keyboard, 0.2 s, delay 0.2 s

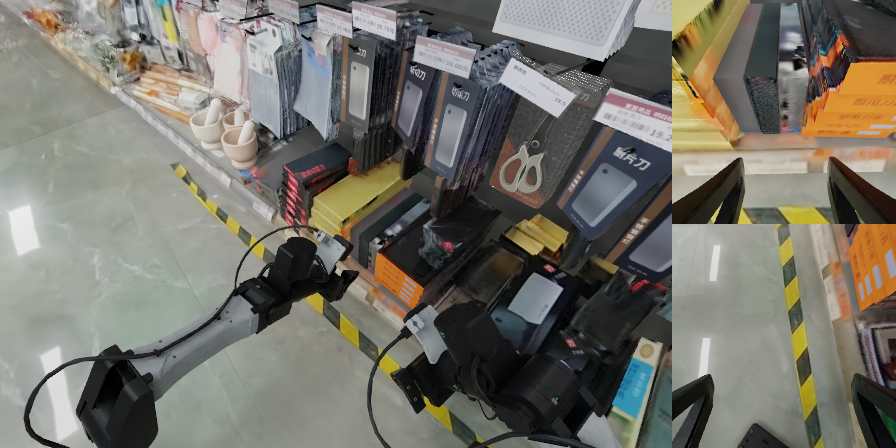R 128 616 249, -38 79 48, 78 0 62, 98. L 5 656 478, 63 47 62, 70 0 -71, 59. Camera 886, -2 73 68, 100 2 0

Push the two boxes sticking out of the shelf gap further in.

L> r1
